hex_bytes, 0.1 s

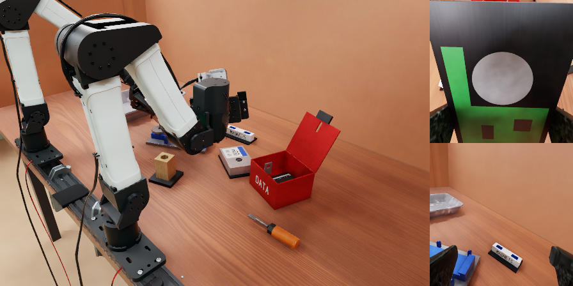R 19 310 773, 12 3 99, 98 -17 -11, 91. L -162 377 898, 72 53 -44, -64 26 -72, 78. Camera 521, 0 50 87, 100 0 0

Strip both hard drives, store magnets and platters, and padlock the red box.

8187818358CF83E7C001382A8137EC8068D0860991
